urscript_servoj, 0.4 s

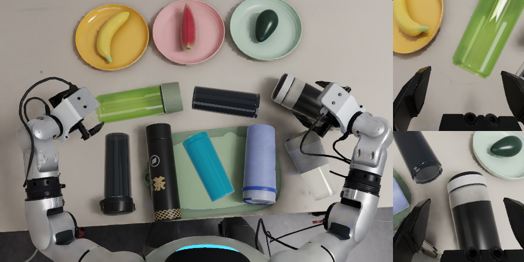R joints -34 -49 -1 34 9 9 71, 377 -242 122, 61 58 -53, 76 -61 22, 82. L joints -32 60 -7 23 -2 15 -67, 367 259 105, 57 -39 -72, -79 -51 -35, 82. Camera 76 16 939, 27 0 -96, -1 -100 0
servoj([-0.5885, -0.8592, -0.0247, 0.5920, 0.1516, 0.1634, 1.2350]) # right
rq_move(0) # right
servoj([-0.5561, 1.0427, -0.1233, 0.3937, -0.0298, 0.2653, -1.1661]) # left
rq_move(0) # left

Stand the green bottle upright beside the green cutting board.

servoj([-0.8795, -0.6892, 0.4326, 0.3058, -0.1333, 0.5408, 1.2493]) # right
rq_move(25) # right
servoj([-0.9177, 0.9385, -0.5196, 0.3302, 0.2316, 0.4279, -1.3743]) # left
